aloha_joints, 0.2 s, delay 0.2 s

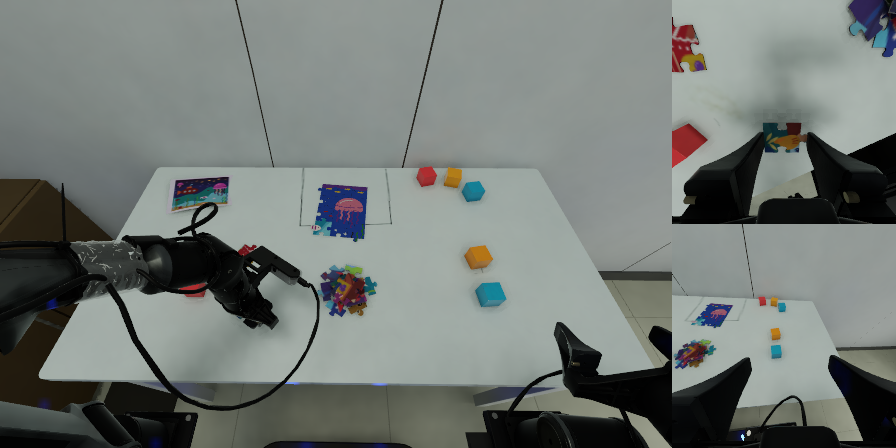R joints -4 -3 -28 -5 63 -2, 106 -334 251, 84 -15 -51, -10 -99 13, 100. L joints -32 94 -42 2 41 0, 213 177 48, -1 1 -100, -58 -82 0, 54. Camera 9 0 617, 60 1 -80, 0 -100 -1
[-0.552, 1.639, -0.729, 0.036, 0.721, 0.006, 0.54, -0.073, -0.045, -0.485, -0.093, 1.104, -0.042, 1.00]

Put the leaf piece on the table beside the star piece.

[-0.419, 1.589, -0.576, 0.027, 0.606, 0.135, 0.51, -0.073, -0.045, -0.485, -0.093, 1.104, -0.042, 1.00]
